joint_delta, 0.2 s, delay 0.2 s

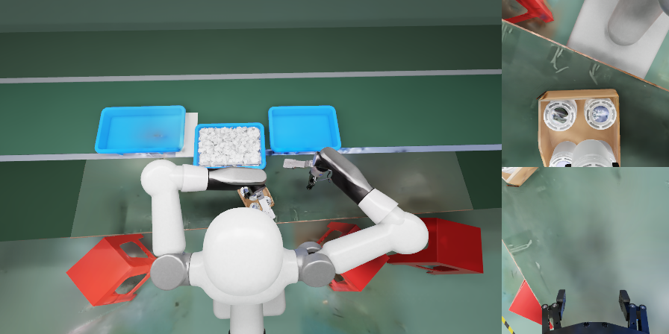R joints 130 66 -137 -110 29 50 67, 358 -320 164, 0 0 -100, 96 -28 0, 68. L joints -105 5 112 -98 -19 23 -67, 306 -47 122, 1 0 -100, -44 90 0, 52. Camera 56 -20 1273, 32 -2 -95, -3 -100 1

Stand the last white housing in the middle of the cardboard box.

R500500500500500500500501 L503473509526488498513459
